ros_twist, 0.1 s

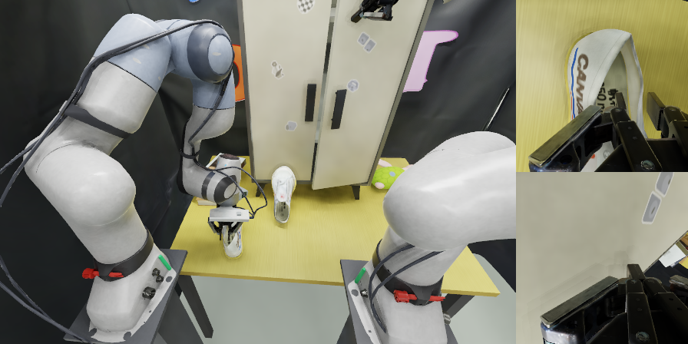R 461 -237 753, 59 51 -63, -68 -12 -73, 1. L 279 172 50, -22 13 -97, -21 96 18, 28. Camera -295 -56 815, 79 11 -60, 10 -99 -5

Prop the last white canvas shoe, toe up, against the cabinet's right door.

right_twist: {linear: {x: -0.005, y: -0.002, z: -0.004}, angular: {x: 0.00, y: 0.00, z: 0.00}}
right_gripper: {position: 0.000}
left_twist: {linear: {x: 0.000, y: 0.000, z: 0.000}, angular: {x: 0.00, y: 0.00, z: 0.00}}
left_gripper: {position: 0.028}
